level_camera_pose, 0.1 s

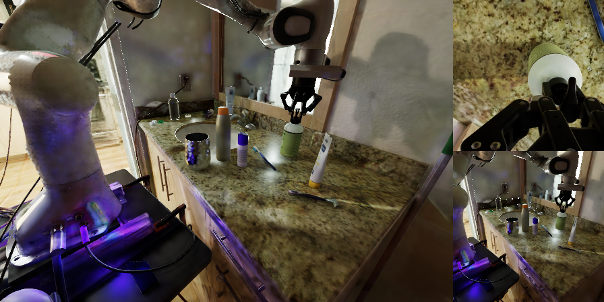R 253 178 633, -1 100 1, -97 -1 23, 26. Camera 327, 1 44 90, 100 -2 0
R563544408499600501403499523026

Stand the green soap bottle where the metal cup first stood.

R565546408500600500403500522000
